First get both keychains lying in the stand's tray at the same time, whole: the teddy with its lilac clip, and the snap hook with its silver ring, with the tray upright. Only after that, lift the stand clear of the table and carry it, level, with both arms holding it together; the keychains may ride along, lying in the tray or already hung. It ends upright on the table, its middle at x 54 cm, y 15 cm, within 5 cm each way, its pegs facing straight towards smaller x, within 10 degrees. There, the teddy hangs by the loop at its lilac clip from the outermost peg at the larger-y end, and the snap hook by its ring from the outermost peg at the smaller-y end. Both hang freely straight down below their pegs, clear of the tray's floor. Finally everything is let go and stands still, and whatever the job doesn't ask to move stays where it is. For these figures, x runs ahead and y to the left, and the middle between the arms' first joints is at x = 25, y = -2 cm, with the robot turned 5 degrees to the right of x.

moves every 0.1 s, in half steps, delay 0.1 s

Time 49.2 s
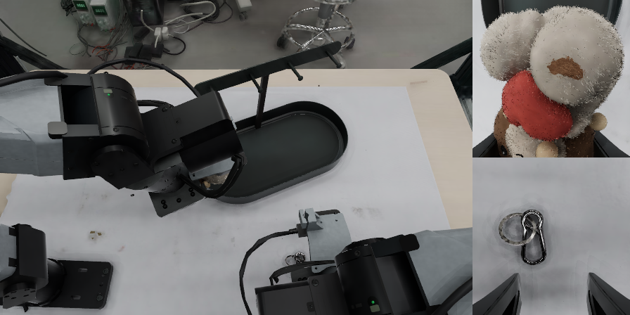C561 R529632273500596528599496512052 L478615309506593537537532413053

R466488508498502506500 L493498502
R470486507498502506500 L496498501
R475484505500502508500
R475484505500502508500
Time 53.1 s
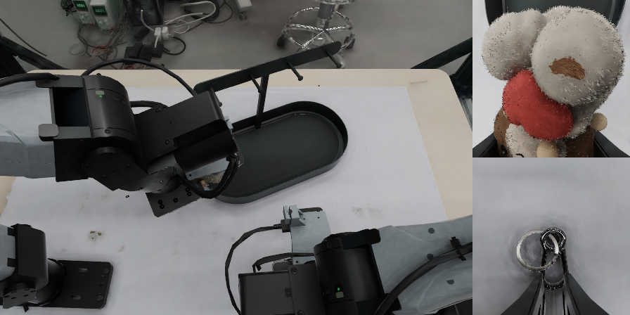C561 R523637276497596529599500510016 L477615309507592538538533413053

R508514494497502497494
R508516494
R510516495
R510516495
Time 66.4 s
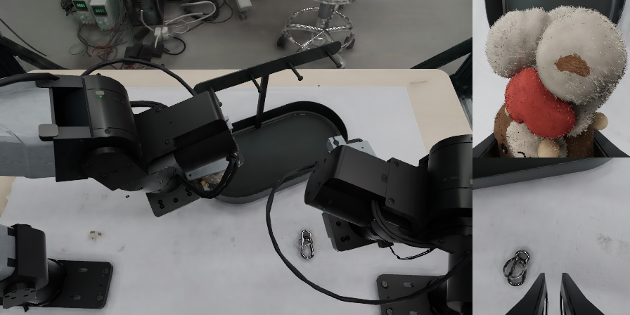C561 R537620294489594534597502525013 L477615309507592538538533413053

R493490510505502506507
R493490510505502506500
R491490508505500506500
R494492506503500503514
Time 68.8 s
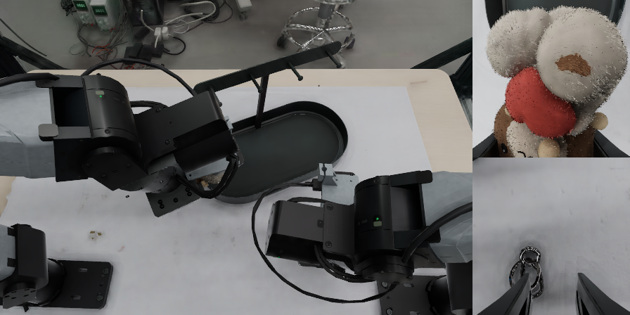C561 R532634288501595531600501493036 L477615309507592538538533413053

R487512488495500496500
R481506488
R476502488
R481504488
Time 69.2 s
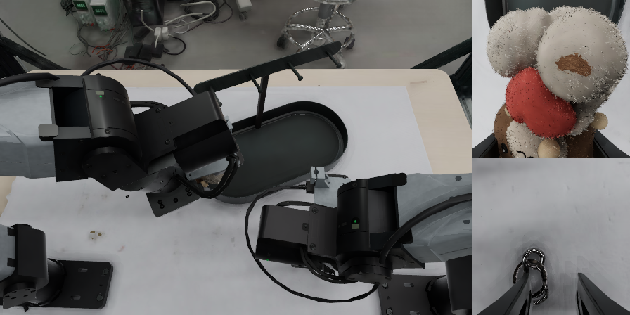C561 R530635288503595530600499493036 L477615309507592538538533413053

R483504488
R483504488
R483504488
R487504488
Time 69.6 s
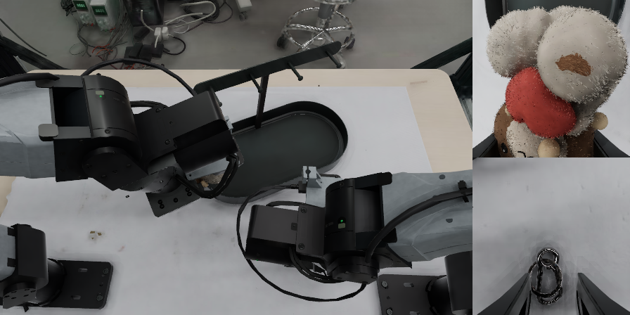C561 R528635289503595530600499493036 L477615309507592538538533413053

R493504487
R495504488
R497504489
R497504489
R497502489
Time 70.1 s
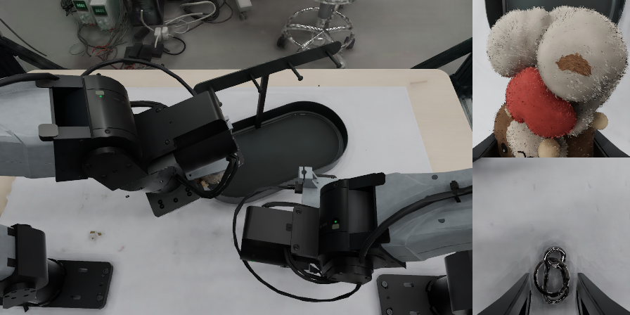C561 R527635288503595530600499493036 L477615309507592538538533413053

R499502491
R499502496
hold
hold
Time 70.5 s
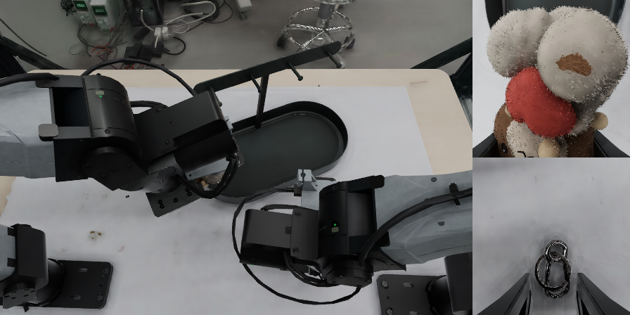C561 R526635287503596529600499493036 L477615309507592538538533413053

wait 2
R499504496498500499500
R497508491496502499500
R488506492
R480502496
R475500500
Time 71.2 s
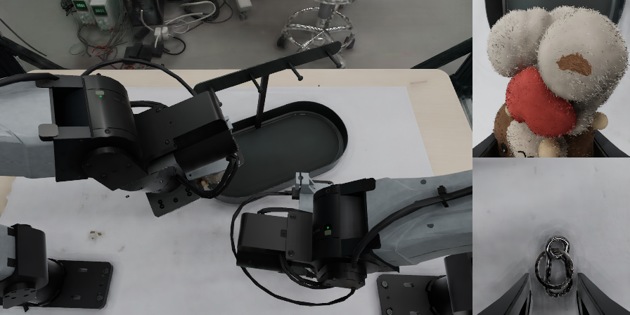C561 R525636286504596527600498493036 L477615309507592538538533413053

R477498501
R479498502
R479498500
R488500498
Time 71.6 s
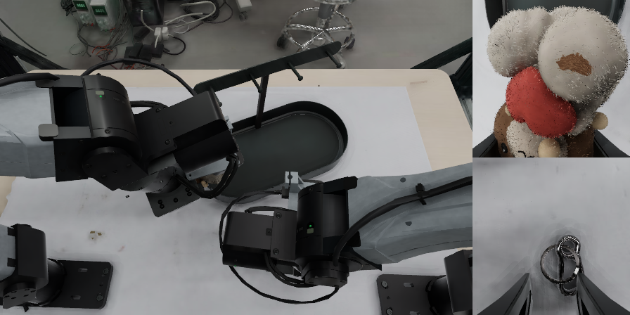C561 R522636286504596527600498492036 L477615309507592538538533413053

R497500497
R509498492
R514498490
R518498489
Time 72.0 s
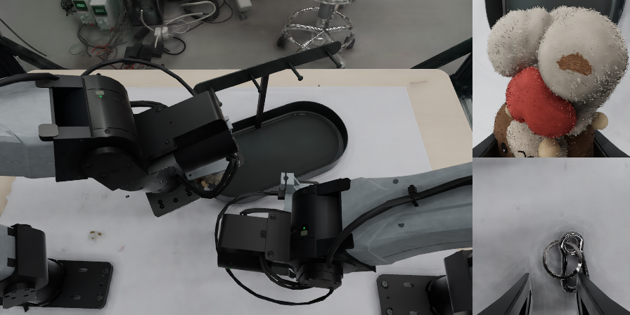C561 R521636286503596527600499493036 L477615309507592538538533413053

R526496491
R532498493
R537502495
R541504496
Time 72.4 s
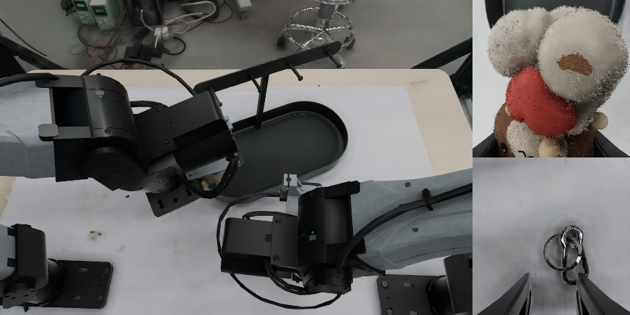C561 R521635285501596527600501492036 L477615309507592538538533413053

R537504495
R533504496
R528506496
R526506498
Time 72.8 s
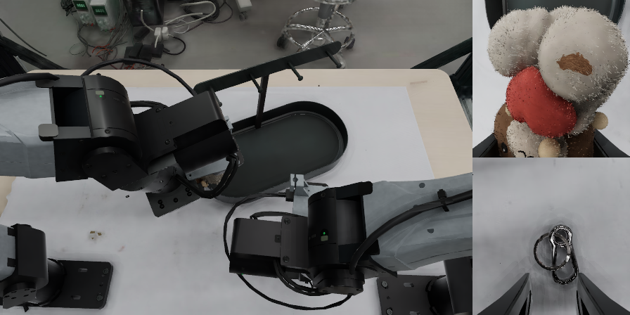C561 R523635285501596527600502492036 L477615309507592538538533413053

R526506498
R526506498
R520504498
R511502499
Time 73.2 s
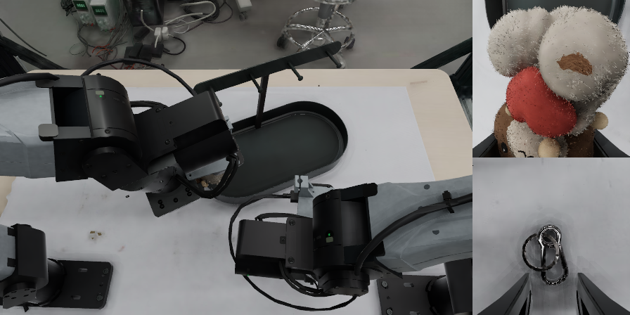C561 R525635284502596527600500492036 L477615309507592538538533413053

R504500499
hold
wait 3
R496506499502490501495
R492512498502480501495
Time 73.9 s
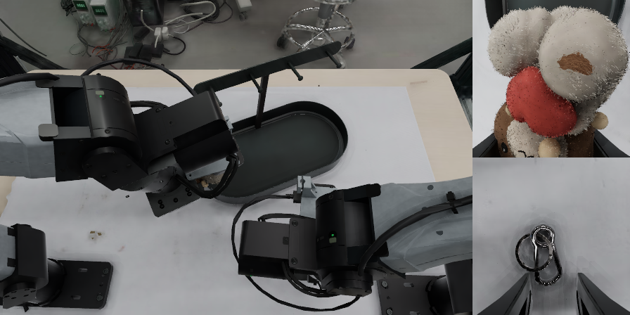C561 R526636284503596527600499493034 L477615309507592538538533413053

R494510498502482501500
R492504504502486501500
R493502510504488501500
R491502514504492501500
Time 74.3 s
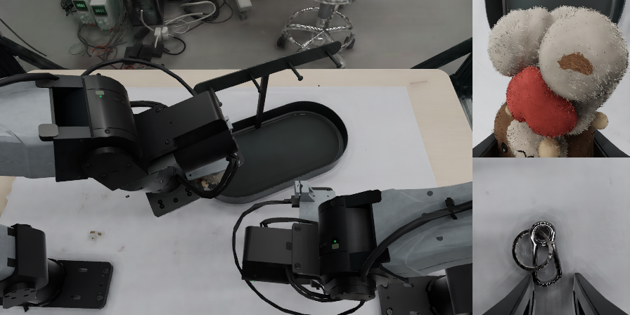C561 R526637284501596527600499499032 L477615309507592538538533413053

R495500517502494501500
R494500519
R495500523
R496500520
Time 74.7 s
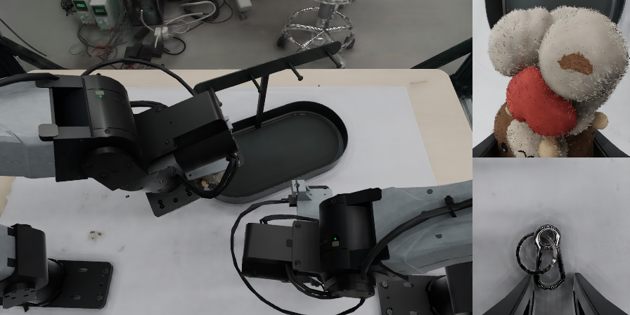C561 R526637285501596527600499502032 L477615309507592538538533413053

R495500515
R494500511
R494500511
R494500511
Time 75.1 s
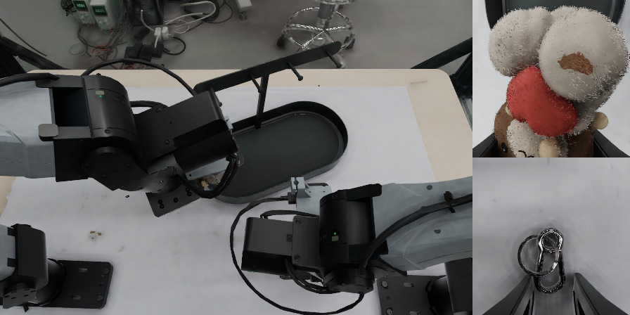C561 R526637285501596527600499502032 L477615309507592538538533413053

R494500511
R498500508
R498500506
R499500504
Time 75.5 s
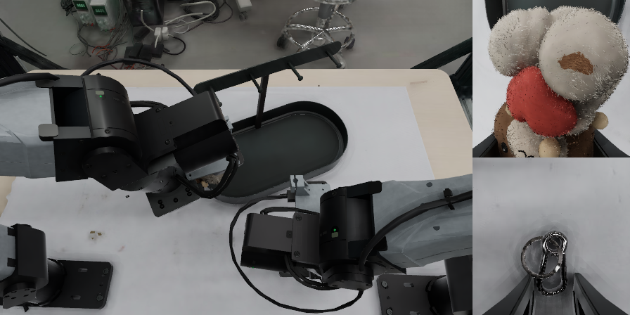C561 R525637286500596527600499503032 L477615309507592538538533413053

hold
hold
hold
R498486499
R499470497
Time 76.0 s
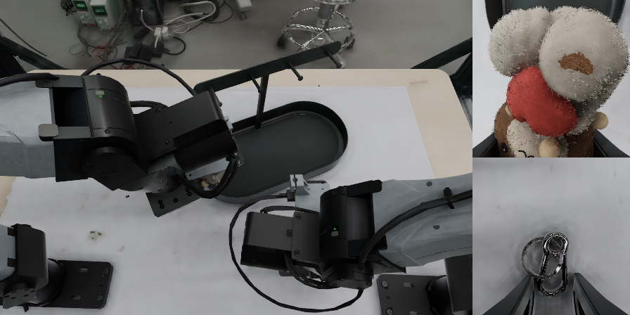C561 R525637286500596527600499503032 L477615309507592538538533413053

R494466500502484501495
R478464504502468507495
R475470507502454507494
R476476509501448504494
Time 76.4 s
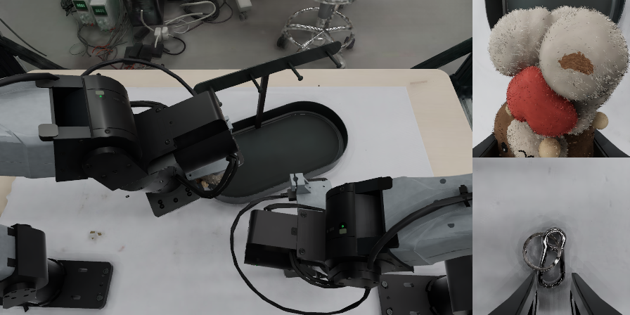C561 R526634287499596528599498513026 L477615309507592538538533413053

R481482509499444504494
R487488502497442501494
R493494496496440499494
R498500493495438496500
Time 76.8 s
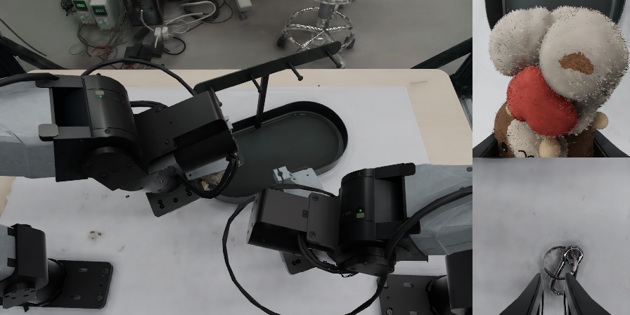C561 R523632289489596527592500538016 L477615309507592538538533413053

R499502491495438496500
R497502489494438498500
R498502485494438498500
R498502485494438498500
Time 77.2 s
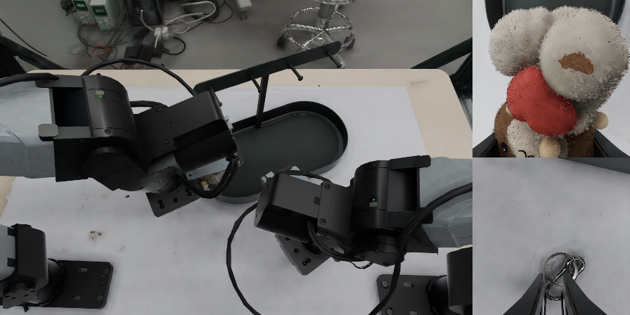C561 R522632290484596522578499562016 L477615309507592538538533413053

R498502485494436500500
R498502485494436500500
R497502482494452500500
R495500482495470503500
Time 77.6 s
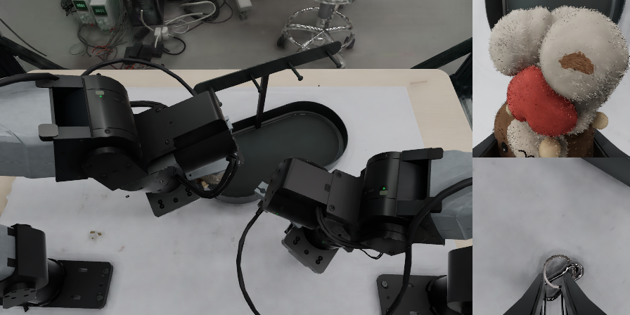C561 R523632290481597517561498579016 L477615309507592538538533413053

R497500484495484503500
R498500485495490503500
R498500487494494505500
R498500487494496505500
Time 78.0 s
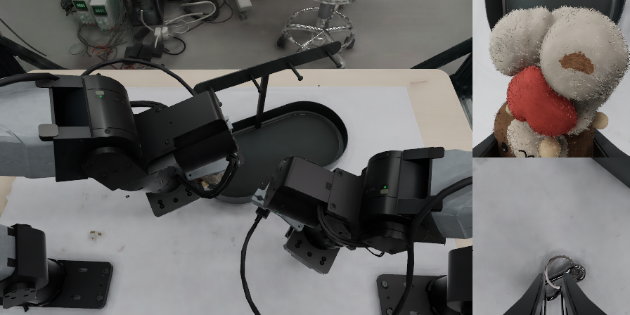C561 R522633289479597515554498584016 L477615309507592538538533413053

R499500489495498503500
R498500493
R499500496
hold
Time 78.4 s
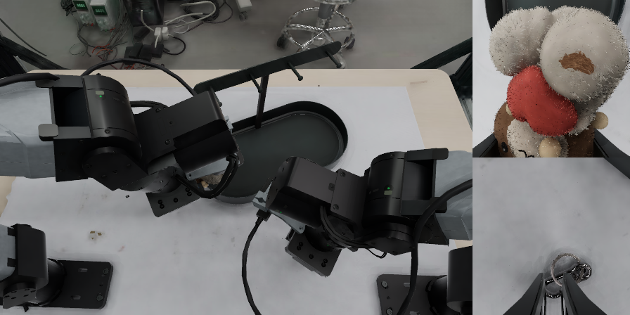C561 R522633288478597513553500585016 L477615309507592538538533413053

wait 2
R500506500
R499512502
R499512502
R501516503
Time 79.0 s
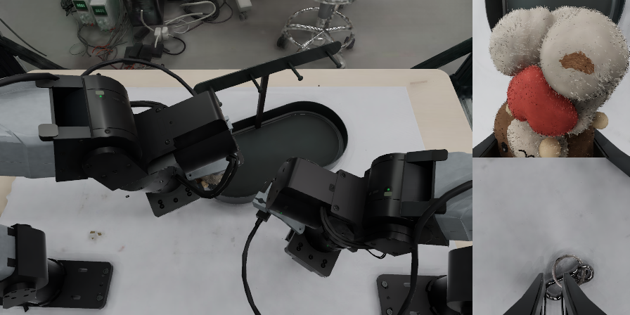C561 R522633288477596513553501585016 L477615309507592538538533413053

R502520501
R504524501
R506526500
R504518499
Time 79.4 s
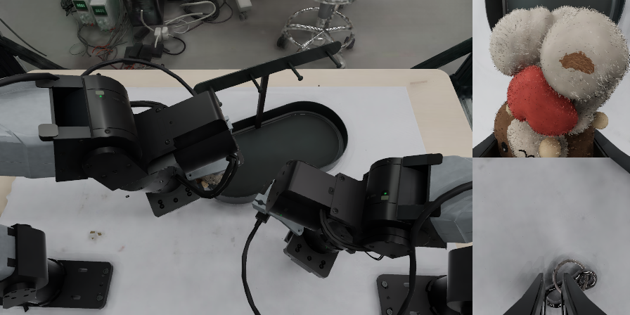C561 R521635288476596514553501585016 L477615309507592538538533413053

R504514499
R502508501
R504508501
R504508501
R504508501
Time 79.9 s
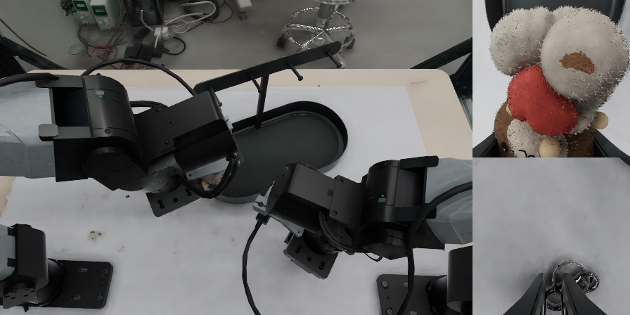C561 R522636288476596514553501585016 L477615309507592538538533413053

R502508501
R500500500500500500500
hold
R500498500
R500496500
hold
R500496500
R502494501
R501494503500500500495
R499494502500500500495
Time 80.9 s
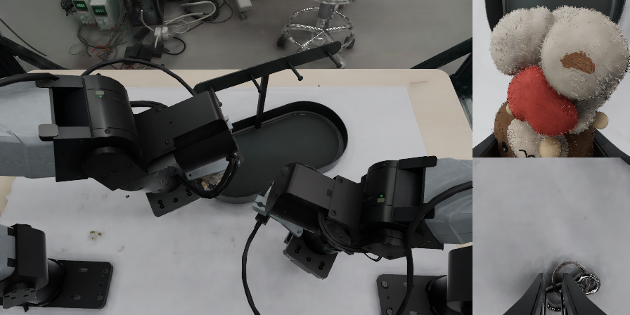C561 R522636288477596514553501585013 L477615309507592538538533413053

R497494501499500502494
R497494501499500502495
R498494499499500502495
R496494501
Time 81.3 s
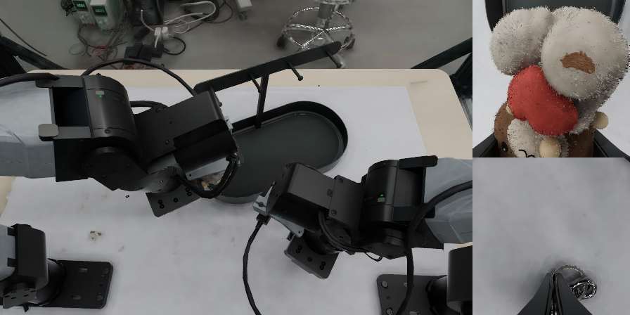C561 R522636288477596513553501585003 L477615309507592538538533413053

R496494501
R495494503
R495494503
R497494503501500503505
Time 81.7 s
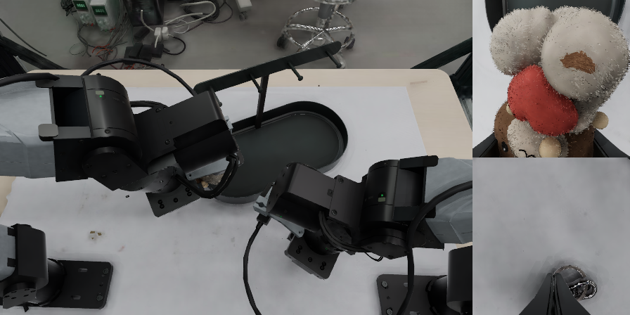C561 R522636288477597513553501585003 L477615309507592538538533413053

R497496503
R497496503
hold
hold
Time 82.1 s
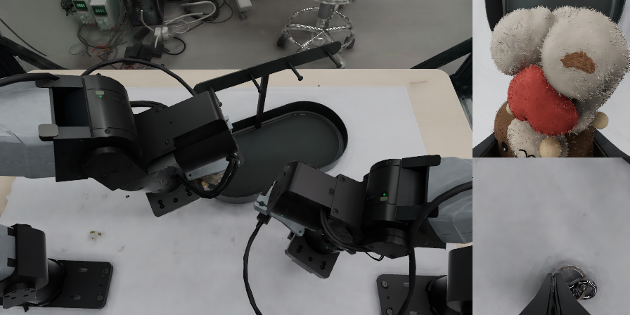C561 R522636288476596513553501585003 L477615309507592538538533413052

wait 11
R500494500
R500488500
R501478496
R502472494
R503468490
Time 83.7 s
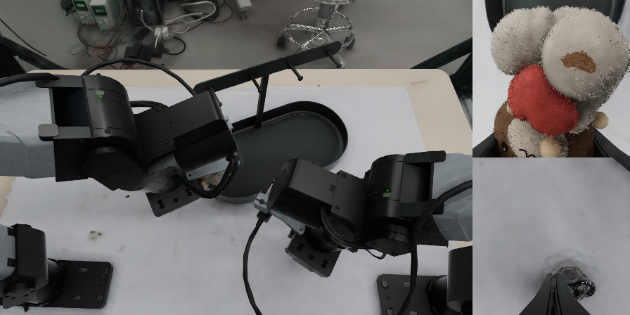C561 R522633288477596513552501585003 L477615309507592538538533413052

R502468486
R501478490
R497490491
R498498493
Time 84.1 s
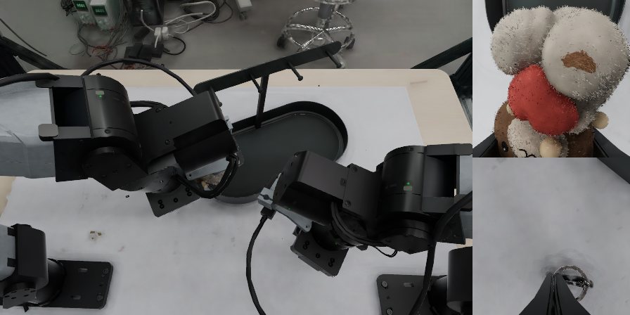C561 R523629287476596513552502585003 L477615309507592538538533413052

R500500492
R500500494
R500500494
R499500496
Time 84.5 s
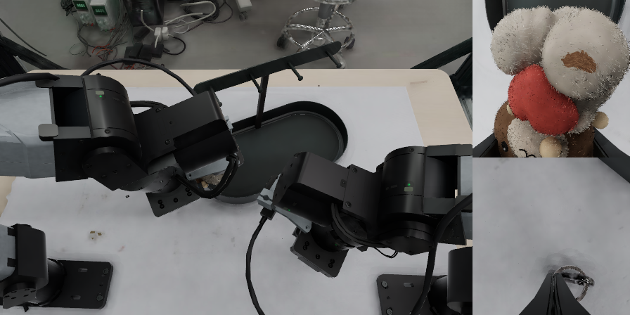C561 R523629287476596513552502585003 L477615309507592538538533413052

hold
hold
hold
hold
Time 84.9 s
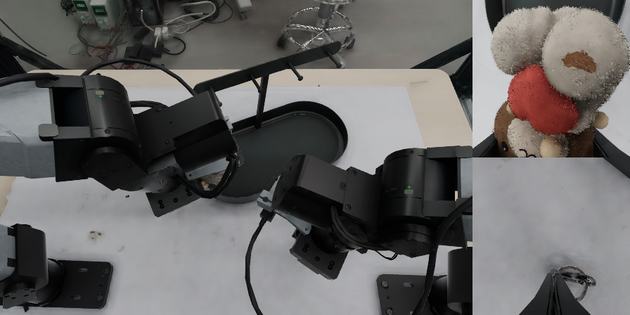C561 R523629286476596512553502585003 L477615309507592538538533413052

R508478500503514503500
R515458500503530509500
R513448512505542516500
R512452523507548519500
